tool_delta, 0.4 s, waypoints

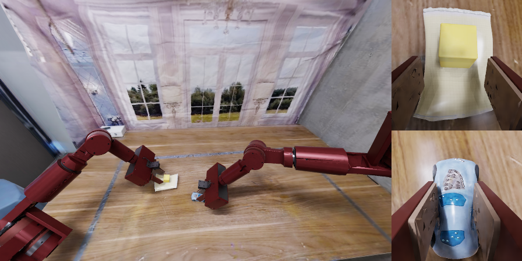R 34 543 279, -51 86 6, 11 0 99, 22. L -143 517 347, 58 81 4, 7 0 -100, 41. Base. Camera 569, 2 60 80, 100 -3 0

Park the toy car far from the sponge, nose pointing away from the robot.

R497524459491499518489 L509501447499500500499 B500500501
